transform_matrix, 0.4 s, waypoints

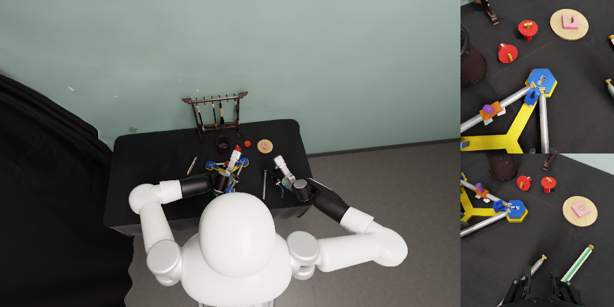R 427 -231 129, 64 36 -68, 50 -86 3, 27. L 439 -25 63, 42 -27 -86, -47 -88 5, 20. Camera 0 -2 1267, 44 0 -90, -5 -100 -2
right matrix: 0.574 0.505 0.645 0.427 0.358 -0.863 0.357 -0.231 0.737 0.026 -0.676 0.129; gripper: 0.027
left matrix: 0.778 -0.466 0.422 0.439 -0.381 -0.884 -0.272 -0.025 0.500 0.051 -0.865 0.063; gripper: 0.020

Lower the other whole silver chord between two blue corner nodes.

right matrix: 0.636 0.179 0.751 0.388 0.127 -0.984 0.126 -0.211 0.762 0.015 -0.648 0.086; gripper: 0.028
left matrix: 0.647 -0.596 0.476 0.445 -0.451 -0.802 -0.391 0.119 0.615 0.038 -0.788 0.113
